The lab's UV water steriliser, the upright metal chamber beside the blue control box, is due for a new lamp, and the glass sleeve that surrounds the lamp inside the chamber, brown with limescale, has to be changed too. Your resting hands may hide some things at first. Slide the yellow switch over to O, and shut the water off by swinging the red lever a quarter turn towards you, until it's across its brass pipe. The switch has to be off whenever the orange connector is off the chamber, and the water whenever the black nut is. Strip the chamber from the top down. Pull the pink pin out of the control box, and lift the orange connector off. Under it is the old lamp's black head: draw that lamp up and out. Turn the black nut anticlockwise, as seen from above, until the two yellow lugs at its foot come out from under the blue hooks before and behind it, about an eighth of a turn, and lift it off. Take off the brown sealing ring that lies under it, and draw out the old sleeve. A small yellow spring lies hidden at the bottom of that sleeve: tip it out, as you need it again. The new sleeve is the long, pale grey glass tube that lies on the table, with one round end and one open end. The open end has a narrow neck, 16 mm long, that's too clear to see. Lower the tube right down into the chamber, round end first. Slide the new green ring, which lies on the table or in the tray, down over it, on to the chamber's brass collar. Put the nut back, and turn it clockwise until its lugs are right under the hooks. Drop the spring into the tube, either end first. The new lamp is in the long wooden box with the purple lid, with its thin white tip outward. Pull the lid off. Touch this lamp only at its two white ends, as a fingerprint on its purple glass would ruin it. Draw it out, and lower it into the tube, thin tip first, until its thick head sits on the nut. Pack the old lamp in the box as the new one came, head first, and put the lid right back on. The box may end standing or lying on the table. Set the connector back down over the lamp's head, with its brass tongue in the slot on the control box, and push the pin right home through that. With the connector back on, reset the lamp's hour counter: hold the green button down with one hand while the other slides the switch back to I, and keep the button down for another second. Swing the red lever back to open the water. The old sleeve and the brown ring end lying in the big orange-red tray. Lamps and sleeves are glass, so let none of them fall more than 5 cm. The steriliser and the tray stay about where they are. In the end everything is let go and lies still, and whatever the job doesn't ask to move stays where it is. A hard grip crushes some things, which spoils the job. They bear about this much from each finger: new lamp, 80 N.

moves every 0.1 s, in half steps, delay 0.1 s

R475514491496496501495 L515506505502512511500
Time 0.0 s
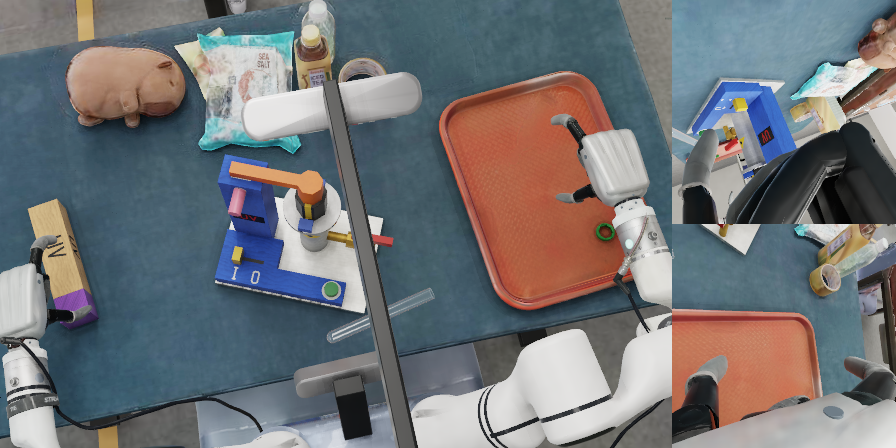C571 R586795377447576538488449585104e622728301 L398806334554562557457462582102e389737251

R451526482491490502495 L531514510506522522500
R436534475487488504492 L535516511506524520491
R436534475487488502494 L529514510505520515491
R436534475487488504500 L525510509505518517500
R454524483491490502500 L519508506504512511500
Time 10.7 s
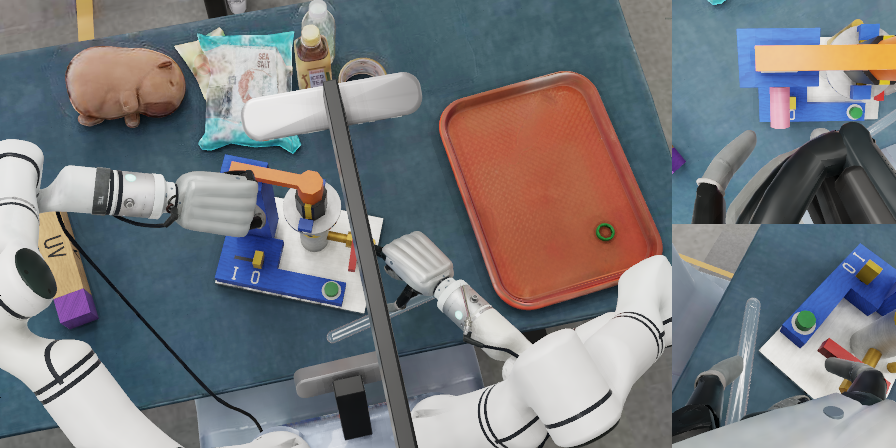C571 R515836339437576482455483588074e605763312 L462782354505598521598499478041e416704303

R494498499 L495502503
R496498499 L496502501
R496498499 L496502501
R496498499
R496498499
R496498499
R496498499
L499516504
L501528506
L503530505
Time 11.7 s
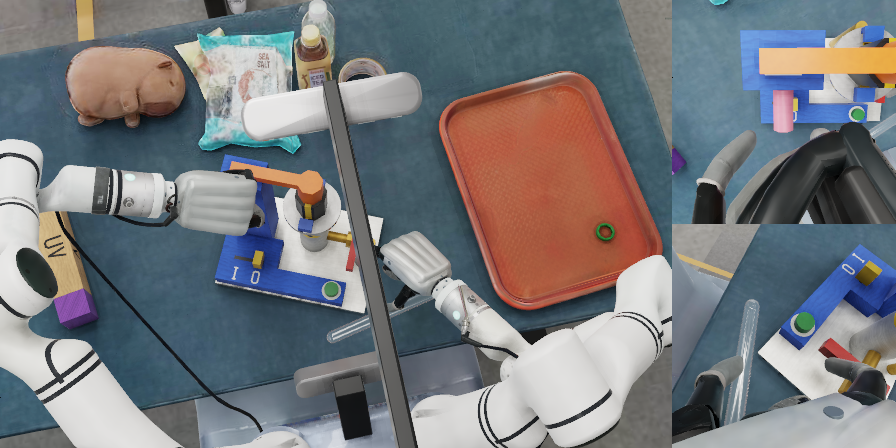C571 R515836339437576482455483588074e605764312 L462784355505598521598500479041e416705303

L502516502
L502514502500500502500
L502514502
L504516503
L502514502
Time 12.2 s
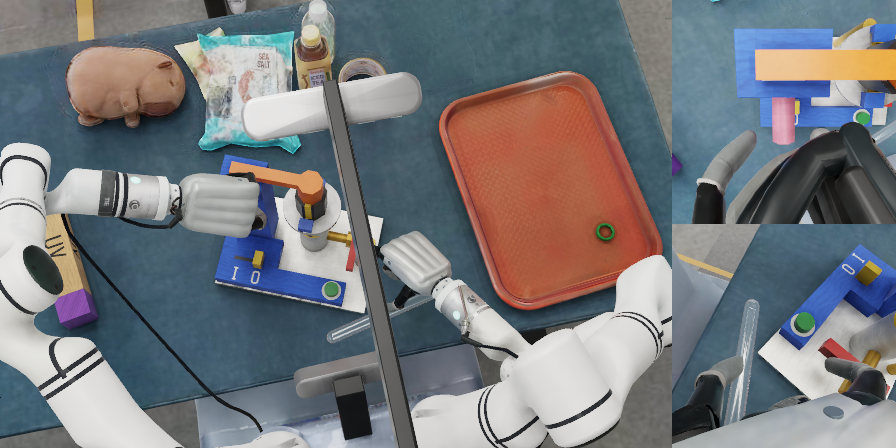C571 R515836339437576482455483588074e605764312 L462789355504598520598500479041e417709305

L502516502
L502514502500500500481
L502512502500500500481
L500506502500500500475
L500502500500500498483
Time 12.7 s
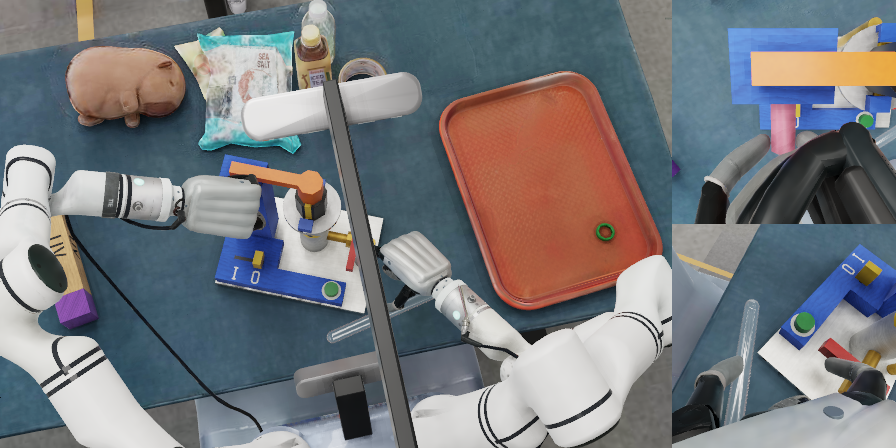C571 R515836339437576482455483588074e605764312 L462792356504598520598500479016e417711306

L502500500500500498488
L502500500500500500488
L500500500500502500488
hold
hold
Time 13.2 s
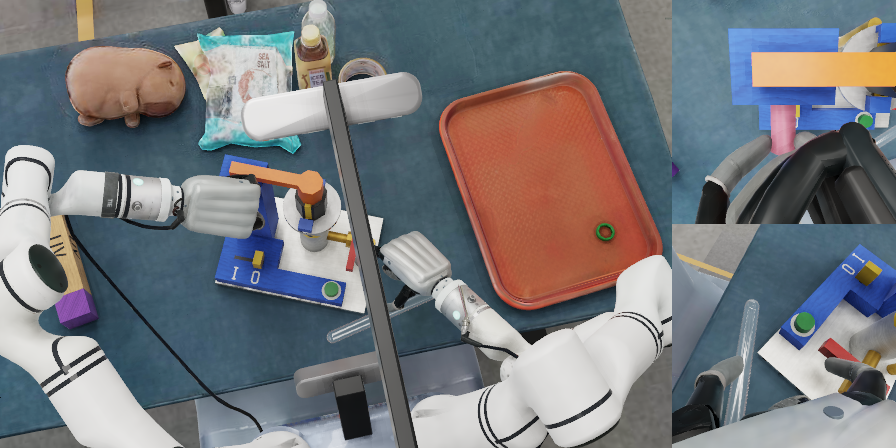C571 R515836339437576482455483588074e605764312 L462792356504598520598500479016e417712306

hold
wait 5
R500486500 L497500483
R506472499 L494500466
R504466501 L491500455
R505474503 L489500453
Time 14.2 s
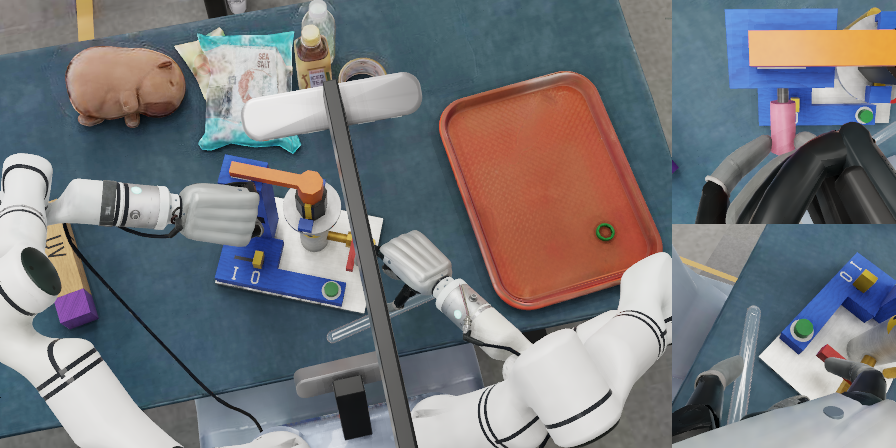C571 R515832339437575481454483587074e606762312 L461792352505598521598500478016e415710304

R505472503 L491512451
R505466505 L494524450496500501490
R505478505 L498544451493500503490
R503494505 L502556458493502503490
R505502503 L504562458491502502490
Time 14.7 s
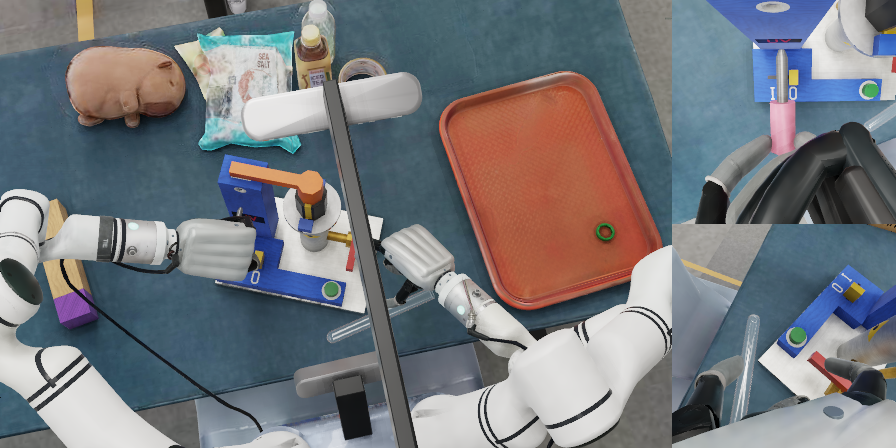C571 R515826339437575481454483587074e608758313 L460798341504598519598500478016e412708301

R505502503 L504562458494502501490
R505502503 L505562456494504501490
R505502503 L505562456491504502490
R504502501 L506562458491502502490
L506564458494502501490
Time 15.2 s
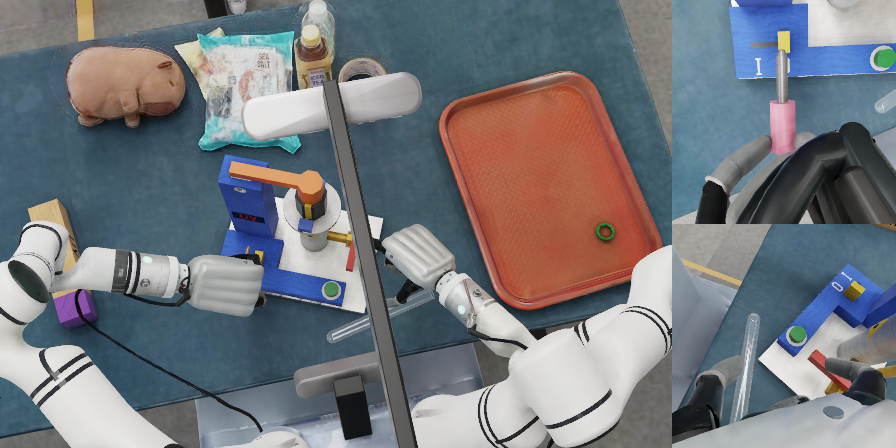C571 R515826339437575481454483587074e608758313 L462814331503599513597500475016e411717303

L507564456494504501490
L504562458491502502490
L504562458493502503490
L504562458494504501490
L504564458494504501490
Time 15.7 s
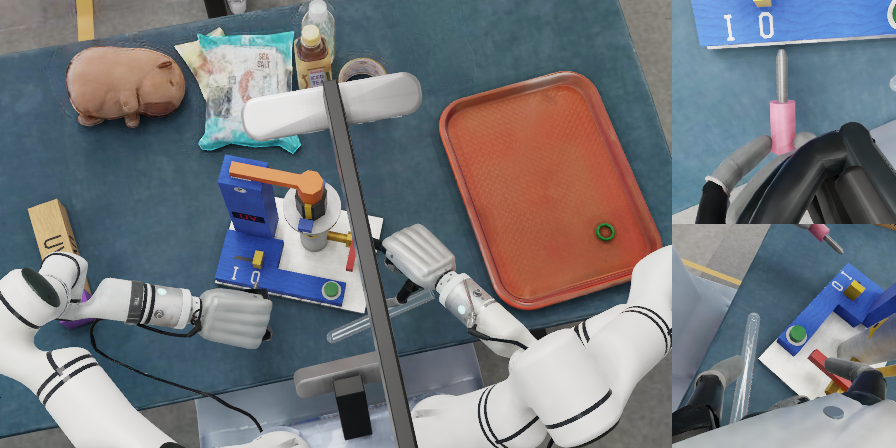C571 R515826339437575481454483587074e608758313 L463829321502600508596500473016e410728304

L503560464494502501490
L504552468494502501490
L502544478
L501538484
L498530487498502502490
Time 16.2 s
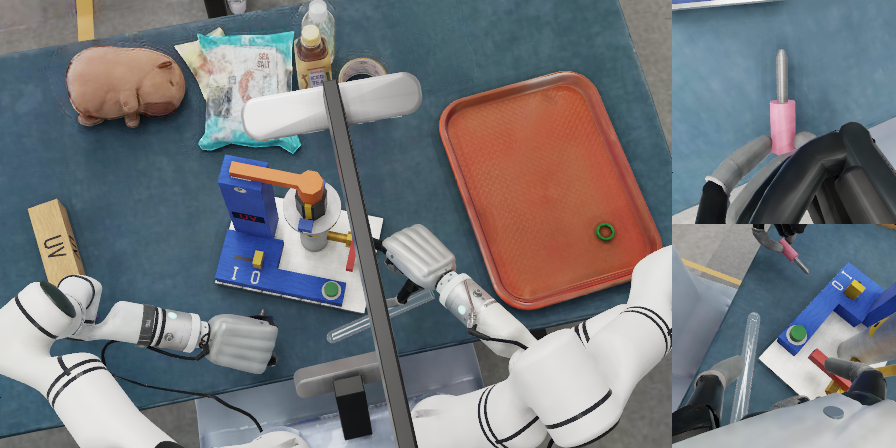C571 R515826339437575482454483587074e608758313 L464843314502600504596499471016e411740303

L500520492
L501516496
L501516496
L499516496
L498514498
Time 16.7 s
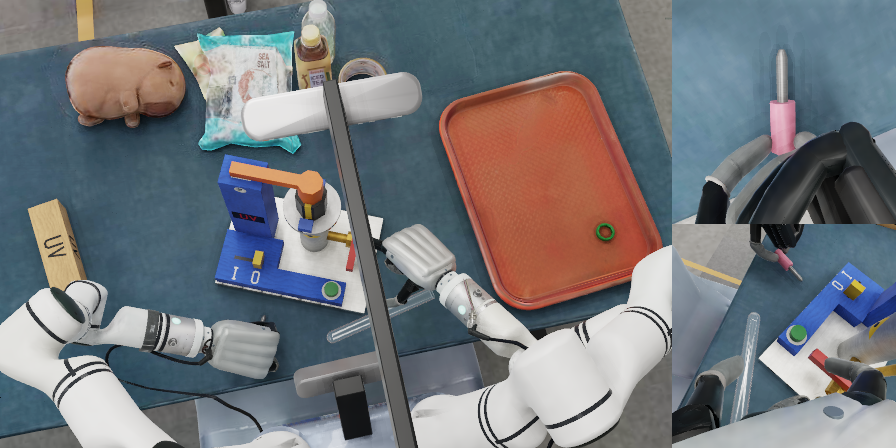C571 R515826339437575482454483587074e608758313 L464848313501600503596500471016e412745303

L498514498
L500510498
L501506496
L499506496
L498504498500500500527
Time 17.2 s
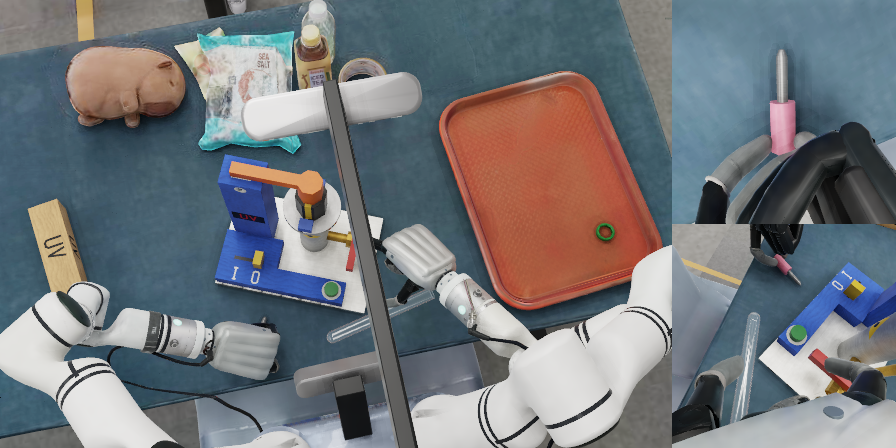C571 R515826339437575482454483587074e608758313 L464850313501600503596500471016e413748302

L498502498500500500527
L498500498500500500517
L500500498500500500505
hold
hold
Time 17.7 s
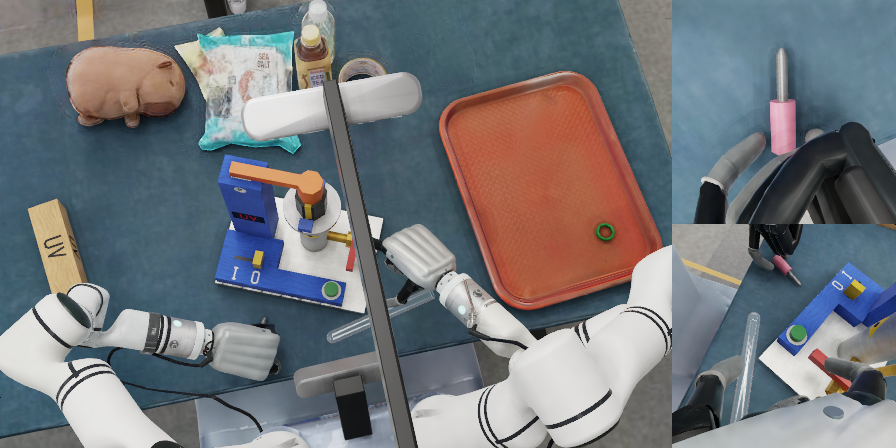C571 R515826339437575482454483587074e608758313 L464851313501600503596500471031e413747302

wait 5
L498476500
L498452500
L500428522496488499500
L502418541493476496500
L505412558491468494500
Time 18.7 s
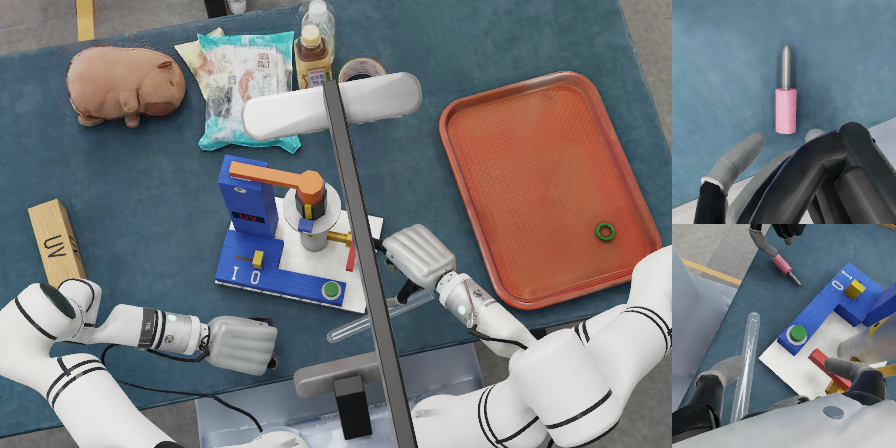C571 R515826339437575482454483587074e608758313 L464838316502600500598498479031e410736303

L504414562489466494500
L504414564489464494500
L502416562491464494500
L501418557491464494500
L501418557489464494500
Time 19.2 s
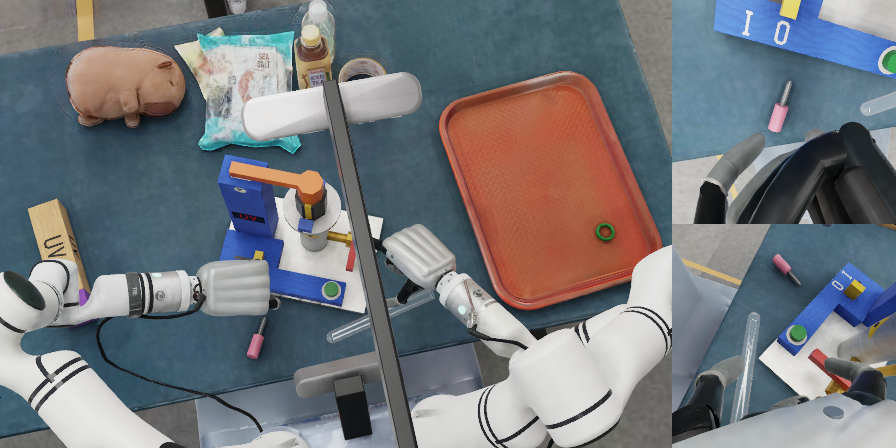C571 R515826339437575482454483587074e608758313 L464817331509599491599492512031e408718300

L502420553489464494500
L500420551491466494500
L499422547491466494500
L499424547493464495500
L500428541491464492500
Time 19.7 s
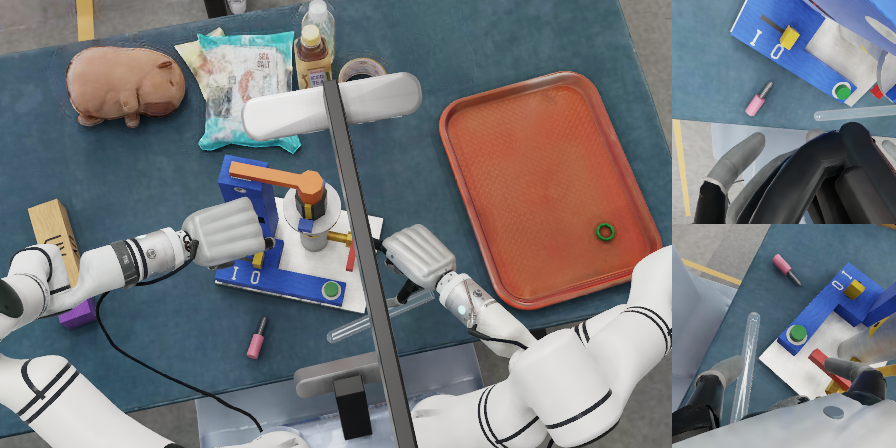C571 R515826339437575482454483587074e608758313 L464799342517597486591490541031e409704295

L500430539489464492500
L498434540491464494500
L499438538491464494500
L499446536489464494500
L499454536491464494500
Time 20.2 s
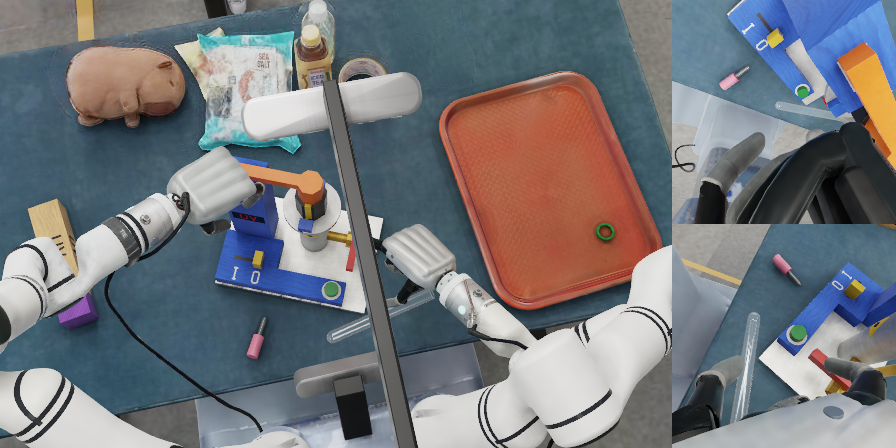C571 R515826339437575482454483587074e608758313 L463783352529595484571490570031e412691288

L501464537491464494500
L501472535489464492500
L501480535489466492500
L501488537487464493500
L503500537487464493500
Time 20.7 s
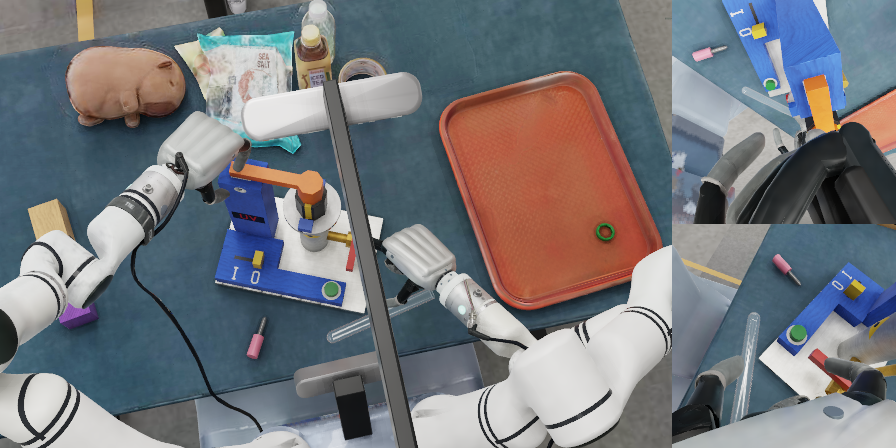C571 R515826339437575482454483587074e608758313 L462776362538591487544494590031e417685286

L505510536487464491500
L512524523489474494500
L516526513495486497500
L515524507496492497500
L511520504
